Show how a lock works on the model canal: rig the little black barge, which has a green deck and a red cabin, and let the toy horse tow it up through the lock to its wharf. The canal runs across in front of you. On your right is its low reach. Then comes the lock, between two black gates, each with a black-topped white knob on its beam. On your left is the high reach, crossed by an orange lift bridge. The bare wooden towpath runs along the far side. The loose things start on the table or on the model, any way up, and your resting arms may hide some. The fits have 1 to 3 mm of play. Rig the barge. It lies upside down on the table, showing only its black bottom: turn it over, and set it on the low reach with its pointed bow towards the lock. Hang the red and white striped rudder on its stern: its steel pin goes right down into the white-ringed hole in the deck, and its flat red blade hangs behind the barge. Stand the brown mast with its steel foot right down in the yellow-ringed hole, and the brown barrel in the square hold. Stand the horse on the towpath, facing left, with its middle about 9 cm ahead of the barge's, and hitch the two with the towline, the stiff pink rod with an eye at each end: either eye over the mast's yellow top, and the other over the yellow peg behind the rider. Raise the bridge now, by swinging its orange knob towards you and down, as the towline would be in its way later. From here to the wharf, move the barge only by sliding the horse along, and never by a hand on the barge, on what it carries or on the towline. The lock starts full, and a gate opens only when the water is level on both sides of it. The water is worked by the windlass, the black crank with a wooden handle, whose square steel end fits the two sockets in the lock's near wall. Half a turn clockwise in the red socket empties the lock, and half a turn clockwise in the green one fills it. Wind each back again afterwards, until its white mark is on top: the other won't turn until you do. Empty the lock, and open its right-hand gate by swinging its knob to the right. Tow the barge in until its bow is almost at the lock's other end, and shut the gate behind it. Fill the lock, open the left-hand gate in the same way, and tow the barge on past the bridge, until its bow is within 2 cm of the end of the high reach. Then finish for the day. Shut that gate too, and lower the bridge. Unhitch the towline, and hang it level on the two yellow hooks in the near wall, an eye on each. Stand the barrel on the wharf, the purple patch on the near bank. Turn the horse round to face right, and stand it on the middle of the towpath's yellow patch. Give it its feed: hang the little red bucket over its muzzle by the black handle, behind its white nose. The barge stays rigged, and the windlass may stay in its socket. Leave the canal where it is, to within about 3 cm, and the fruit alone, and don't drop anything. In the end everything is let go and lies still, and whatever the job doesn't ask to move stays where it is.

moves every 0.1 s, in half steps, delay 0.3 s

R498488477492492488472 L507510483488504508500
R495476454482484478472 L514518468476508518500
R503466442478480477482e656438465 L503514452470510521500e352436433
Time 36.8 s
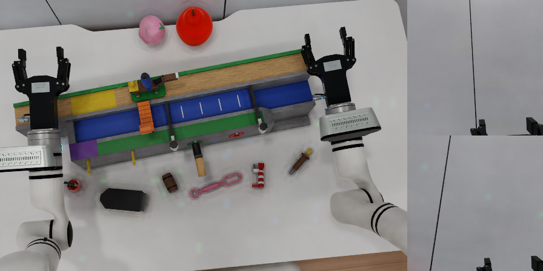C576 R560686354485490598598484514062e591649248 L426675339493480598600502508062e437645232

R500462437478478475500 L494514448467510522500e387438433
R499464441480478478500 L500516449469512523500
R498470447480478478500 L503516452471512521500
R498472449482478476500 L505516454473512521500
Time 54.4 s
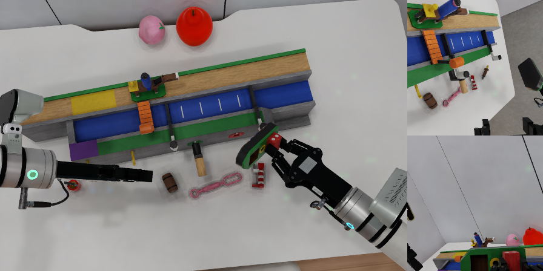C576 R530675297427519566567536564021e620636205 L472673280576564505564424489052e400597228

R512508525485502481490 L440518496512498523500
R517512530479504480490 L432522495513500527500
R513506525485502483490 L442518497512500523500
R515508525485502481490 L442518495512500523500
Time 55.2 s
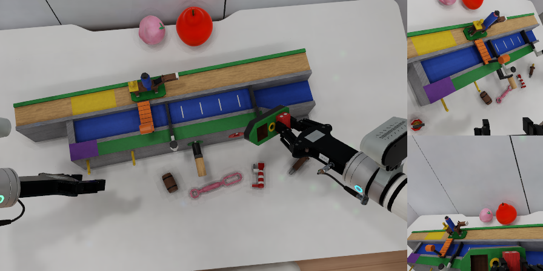C576 R536680308440554559580536549021e631621233 L448681279551584519585454476052e397584218

R516510532485504481490 L442518495508502524500
R520510534487504481490 L444516497510502522500
R522518535482506478490 L434520495511502529500
R520512534487504481490 L442516495508500524500
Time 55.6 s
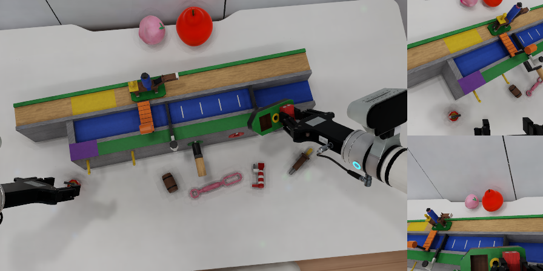C576 R538682313448567553585531543021e629609251 L437685278536590524592471472052e398579215

R517510536489504482490 L447510502510504524500
R522522535482508478490 L435516500511504529500
R517516536487506481490 L449512502508506524500
R515520538485506481490 L478500510506504511500
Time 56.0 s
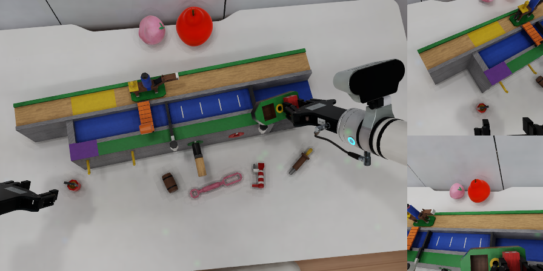C576 R542686317459580544589526536021e622599263 L425690276520594529595489471052e399575214

R521536537478508475490 L498496510
R520536543480510476490
R514534535484508479490
R512532525485508483490
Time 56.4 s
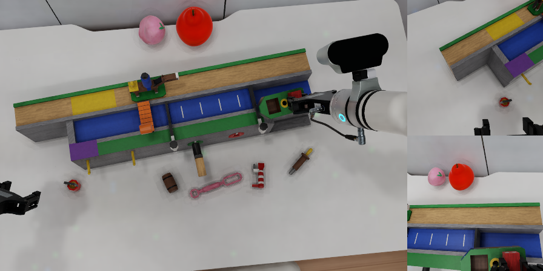C576 R546692323474591533594516529021e611594273 L418691276511594532595500469052e399573215

R508526520489506486490
R509522516490504488490
R508520512492504490490
R508516510495506493490
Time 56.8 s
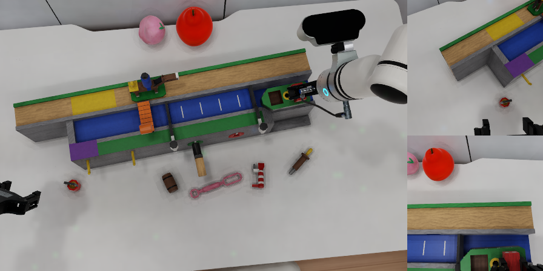C576 R548698328487596524597507524021e599596280 L418691276511594533595500469052e399573215

R506514509495504495490
R507512507495502493490
R506512509495504493490
R505512507495502495490
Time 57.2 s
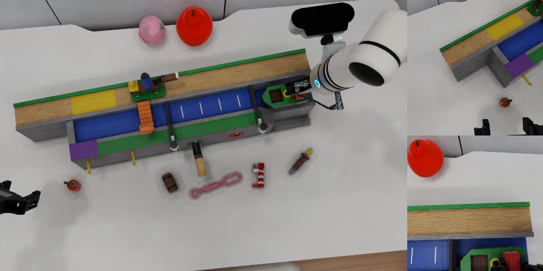C576 R549702330493598520598503522021e592599282 L418691276510594533595500469052e399573215

R505506505
hold
hold
hold
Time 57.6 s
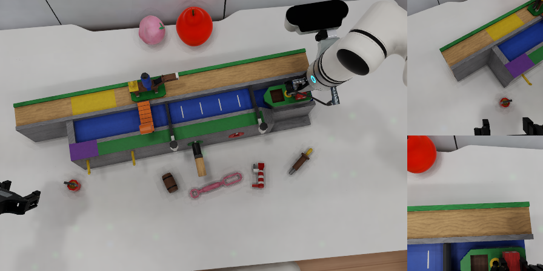C576 R550704331496598517598500520021e589601283 L418691276510594533595500469052e399573215

hold
hold
hold
R499504504
R499508506
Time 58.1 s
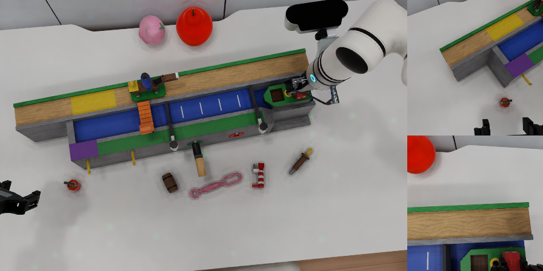C576 R550704331496599517598500520021e588601283 L418691276510594533595500469052e399573215

R499510506
R498510508
R499508506
R500506502
R498506500
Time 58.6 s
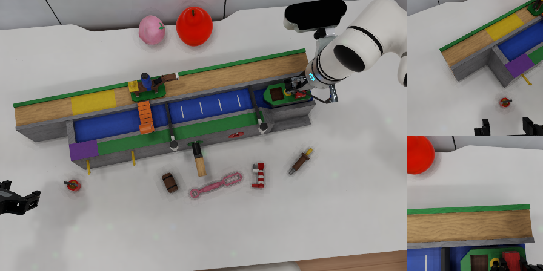C576 R550705332497599517598500520021e587602283 L418691276510594533595500469052e399573215

R500508500
R502510498
R502512498
R502510500
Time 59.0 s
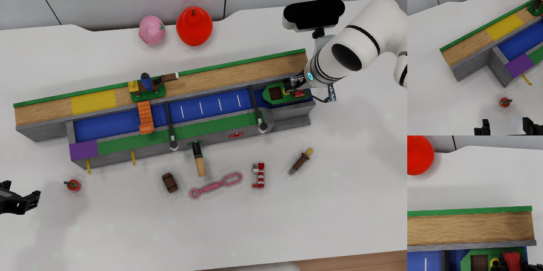C576 R549706333496598517598500520021e586603283 L418691276510594533595500469052e399573215

R504506501
R504502499
R504502499
R504502499
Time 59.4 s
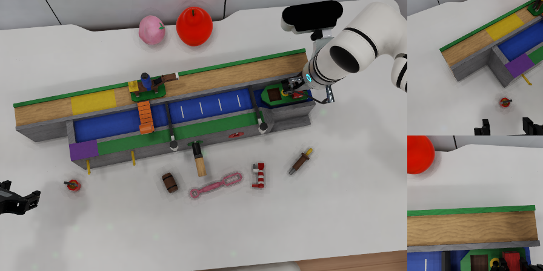C576 R549708333496598517598500520021e586604283 L418691276510594533595500469052e399573215

R504502501
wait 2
R502502500500498498514
R502502500500498498508
R500500498500500500506
hold
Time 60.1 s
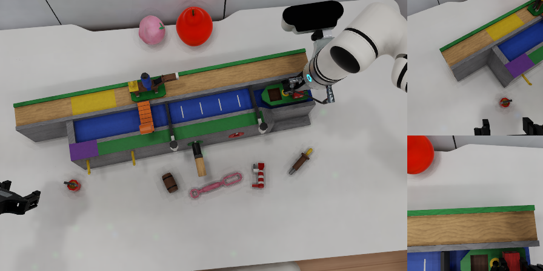C576 R549708333496598517598500520022e586604283 L418691276510594533595500469052e399573215

hold
hold
R500484498
R501466494
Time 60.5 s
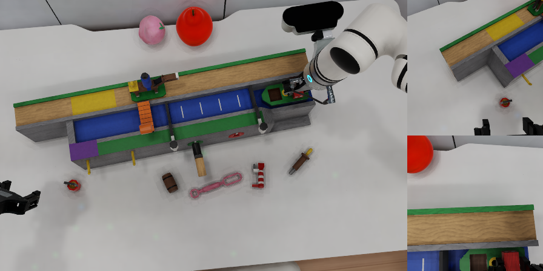C576 R549708332497598517598500520029e586604283 L418691276510594533595500469052e399573215

R498460487
R495464483
R493478464498502500500
R490488447498504500500
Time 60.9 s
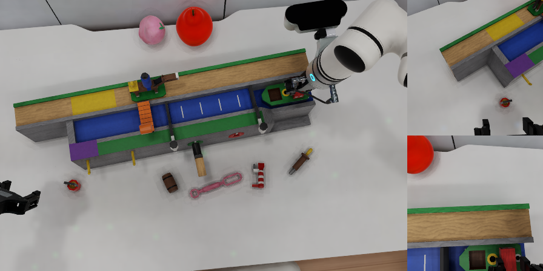C576 R550703331497599517598500520029e588601283 L418691276510594533595500469052e399573215

R486504434496504499500
R487514432496504499500
R488518435496504499500
R484520434496506499495
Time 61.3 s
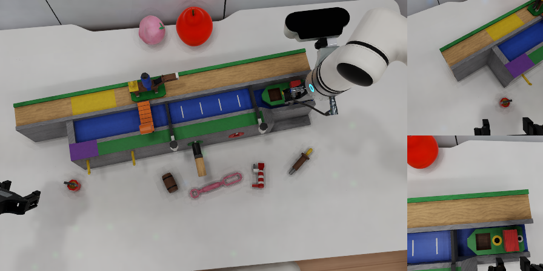C576 R547701321497599516599501516029e591598282 L418691276510594533595500469052e399573215

R480522433494506499495
R477526428494506499500e490532500
R474528434494508497500e484540499
R468532433492508498500
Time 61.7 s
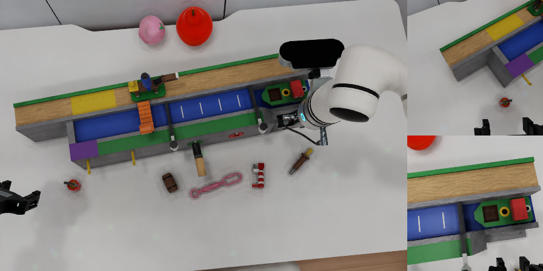C576 R545704310498599514599500510026e591599282 L418691276510594533595500469052e399573215

R467528441494508501500
R481520460496504499500
R483518470496504497500
R482520476496506497500
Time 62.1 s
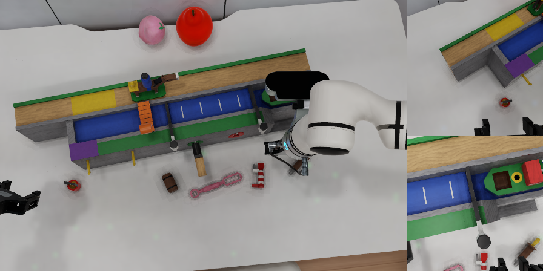C576 R539710297500600510600500502024e587605282 L418691276510594533595500469052e399573215

R479518480496506499500e480528496
R485514485498506500500e487526495
R487512485
R490510488498504500500
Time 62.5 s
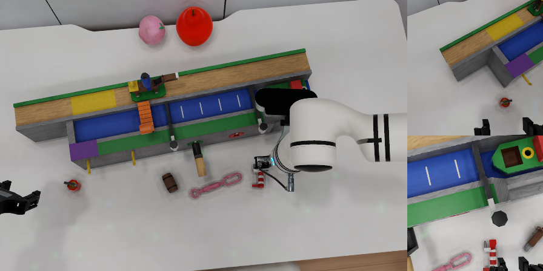C576 R536714291502600507600498498024e583609282 L418691276510594533595500469052e399573215

R492510490
R492508490498504500500
R492508490
R493508493498502500500
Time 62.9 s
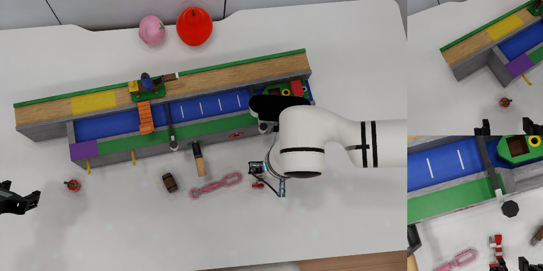C576 R533716289502600506600499495024e581612281 L418691276510594533595500469052e399573215

R497504495
hold
hold
hold
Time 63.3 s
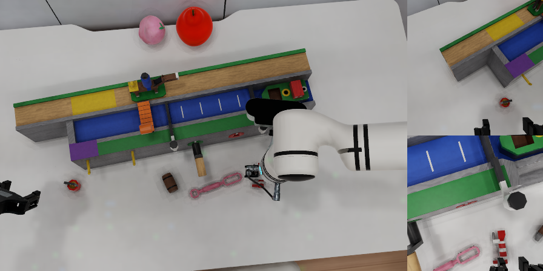C576 R532717287502600505600498493024e579614281 L418691276510594533595500469052e399573215

R500520500
R502536500
R502534498
R502528498500502498500
R502526500
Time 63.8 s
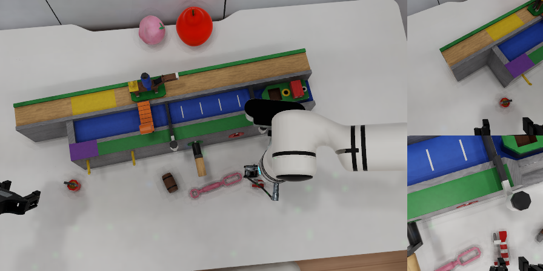C576 R532721288502600505600498494024e578615281 L418691276510594533595500469052e399573215

R502524498e500528488
R502520500e504528489
R500512498
R500512500
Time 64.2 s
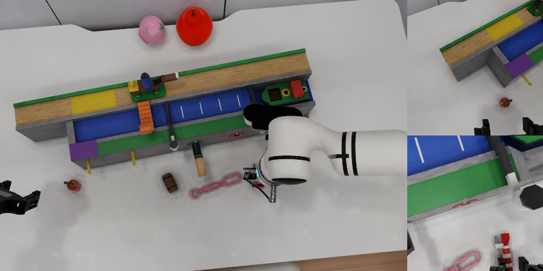C576 R532726288503600505600497494024e577619279 L418691276510594533595500469052e399573215

R500514502
R500516500
R502512498
R500506498500500500476
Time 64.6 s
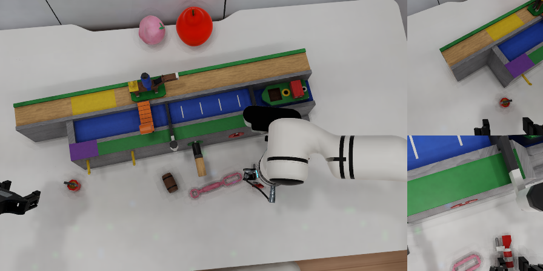C576 R532728288503600505600498493024e577622278 L418691276510594533595500469052e399573215

R500504500500500500476
R502502502500500500488
R502502500500500500490
R502502500500500500490
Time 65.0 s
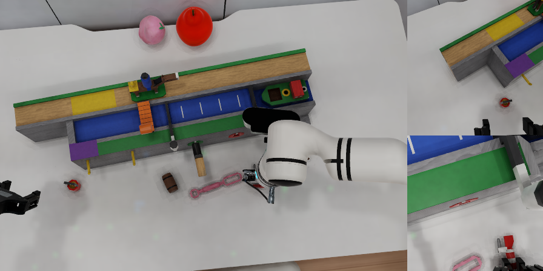C576 R532730288503600505600498493012e577623277 L418691276510594533595500469052e399573215

R502502500500500500490
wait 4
R500490500 L524484511498498489468
R500480502 L549470520498496479468
R498474502 L555470523496490477479
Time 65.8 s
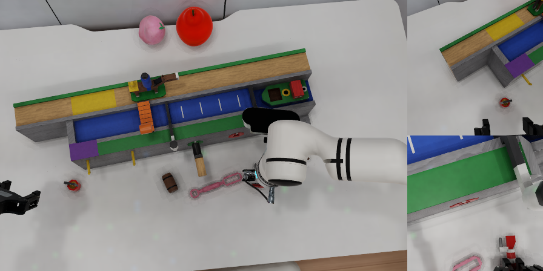C576 R532730288503600505600498493011e577623278 L418691276510594533595500469052e399573215

R489468504501500504490 L552474514494490477495
R483462505502498509490 L559468524496494477500
R482460509504498509490 L555470521494494477500
R478454510506496513490 L559470522494494477500
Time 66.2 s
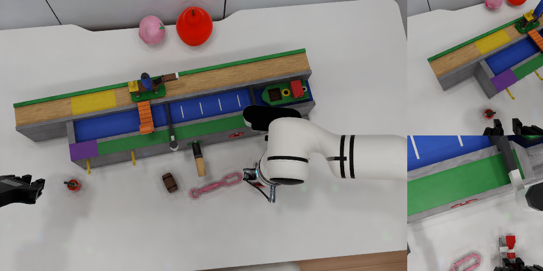C576 R532726288502600505600498493011e578621278 L427685281522592532595487472020e399573215

R467446512507494518490 L561468524495494475500
R467446514509496518490 L561468522496496477500
R465444514509496518490e529488499 L559470524494494478500
R461440513508494520490e531490498 L559468524492496476500
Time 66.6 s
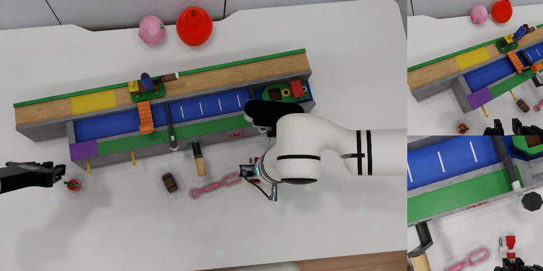C576 R527716289492599508600508496011e583617280 L440678286537588530592469478020e399576217

R459438514508494522490 L560464526494496477500
R478464510506496513490 L538480513497498485500
R478464510508496512490 L540480514496498487500
R468450510509496516490 L549474520494496480500
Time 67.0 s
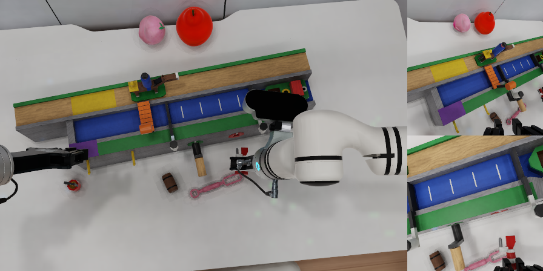C576 R520706291480597513598520500011e587614280 L450672291548583529588455483020e399579220

R455436514510494522490 L561466524494498477500
R476462510506496513490 L538480515494498487500
R478462510506496513490 L540478514494500487500
R467450512509496518490 L551470520494498480500
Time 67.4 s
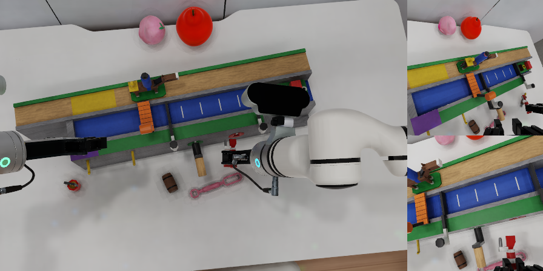C576 R512695294467593518594533505011e592611280 L460666295559576527581443487020e399582224

R457438514510496520490 L561464524492498476500
R476462508506496511490 L538480513495500485500
R474460509508496514490 L540480514494500487500
R465448512509496518490 L551472520491498482500
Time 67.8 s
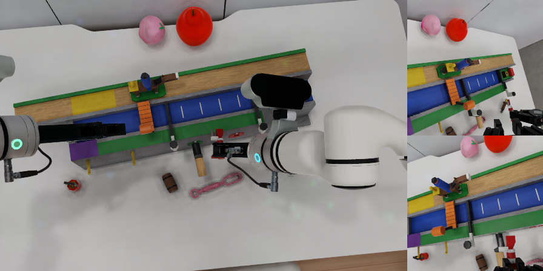C576 R506686296457587521590542509011e595609279 L469660299567570525574433492020e400585229

R461442511510496520490 L557466521492498478500
R476462508508498512490 L539478512495500485500
R481470504504498509490 L518492503497500493500
R480468506506496511490 L506498501
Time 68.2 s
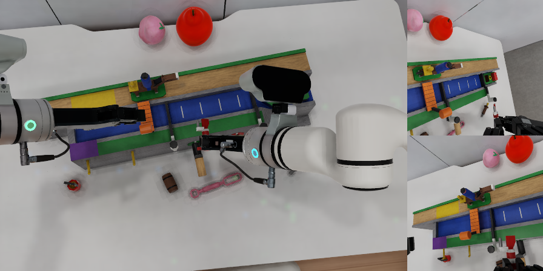C576 R500678298448582524585550514011e596608279 L476656302573564523567426496020e402588233

R480468506506496511490
R485476505505498507490
R487480506505500505490
R487482504503498505490
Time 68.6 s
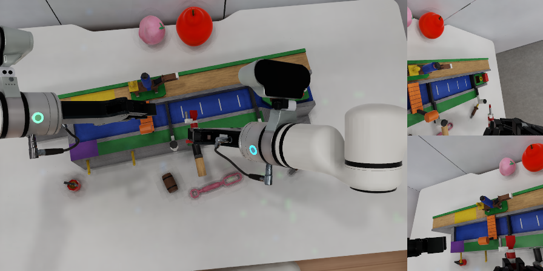C576 R496671299441576527580557518011e598608278 L480654303576561522563423497020e403590235

R490484500501498504490
R491484504503500507490
R491484504503500505490
R492486500501498504490
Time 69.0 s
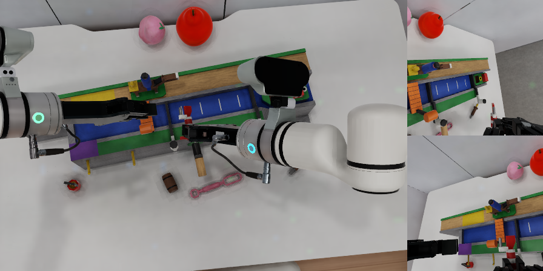C576 R493668300438573528578559520011e598608278 L480654303576561522563422497020e403590235

R494490501
R498496502
hold
hold
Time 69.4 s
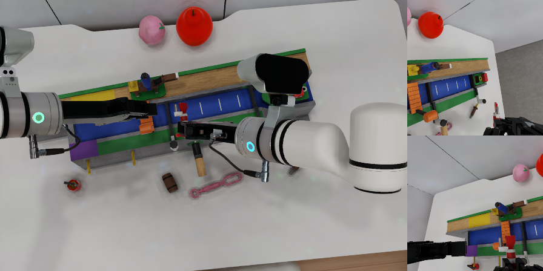C576 R492666300436571528577561521011e598608278 L480654303576561522563422497020e403590235

L517514505498502502500
L531526510496504501500
L529522508498506502500
L523518507
L522518504498502500500
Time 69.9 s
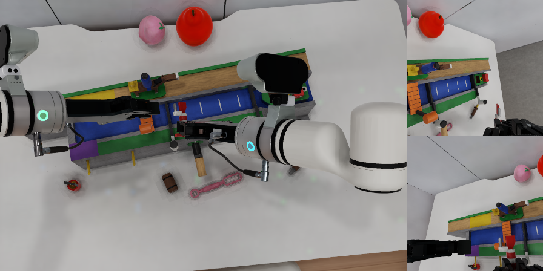C576 R492666300436571528577561521011e598608278 L483657304576562520563423498020e404591237

L520518504
L516514503498502502500
L510510502
L508508502
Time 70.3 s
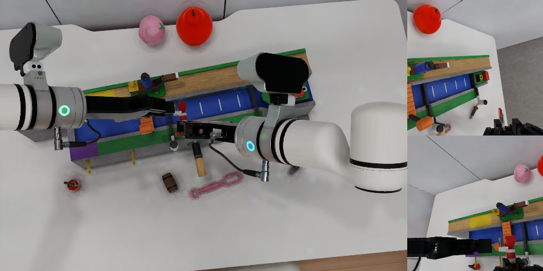C576 R492665300436571528576561521011e598608278 L487660306576562518563422498020e406593241

L508510500
L510512500
L512512500
L508508500500502500480
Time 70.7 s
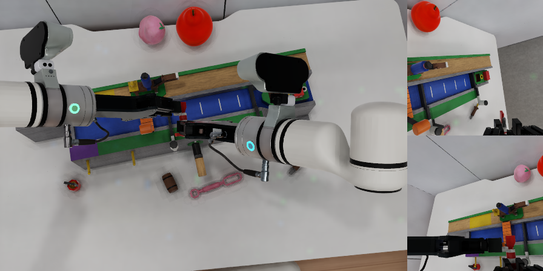C576 R492665300436571528576561521011e598608278 L489662306576562518564423498020e408595243

L502504498500502500480
L498502498500500500491
hold
hold
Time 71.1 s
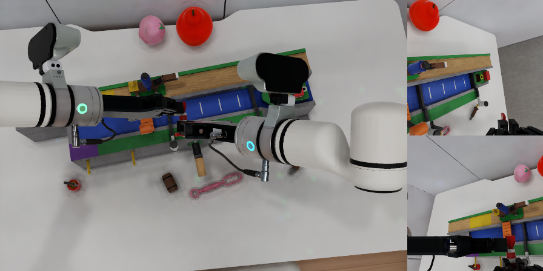C576 R492665300435571528576561521011e598608278 L491663307576562517564423498005e408596244

hold
hold
hold
hold
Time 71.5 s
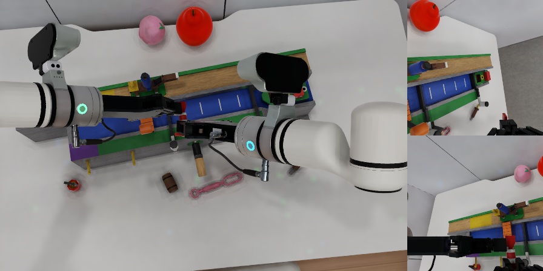C576 R491665300435571528576561521011e598608278 L490663307576562518564423498005e408596244

hold
R502500502500500500514
R502500502500500500509
R502500502500502500506
L497502504
R497498495 L497502504
R496498497
R503486494
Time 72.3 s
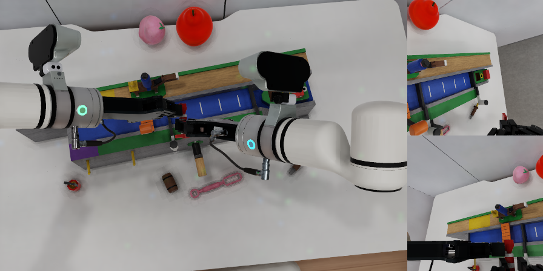C576 R492666301436571529577561521020e599608278 L491663306576562517563423498005e408596244

R512472492
R515464497
R516466499
R517470505 L500500500467472494496
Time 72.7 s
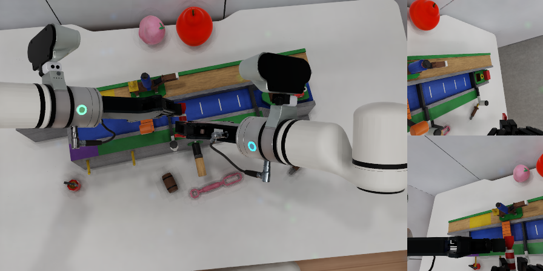C576 R492664300436571528576561520020e599607278 L491663306576562517563423498005e408596244

R517472509 L500500500432444485496
R515476517 L502494502424438481496
R514478521500502500500 L503492505424438481496
R515482527 L503492505432444485496
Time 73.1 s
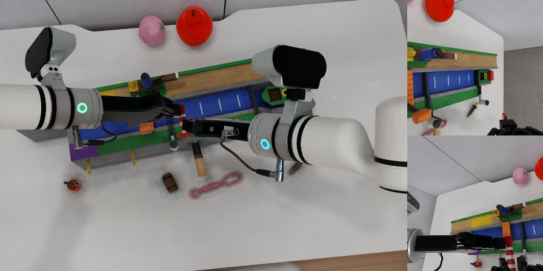C576 R496657300436571528577561520020e603602278 L490664306576563517556423532005e409594245

R511484527498504502500 L503490505445452487496
R510488522 L501492504455462489496
R507494516 L502494502477480493496
R506496513 L502494502481484494496
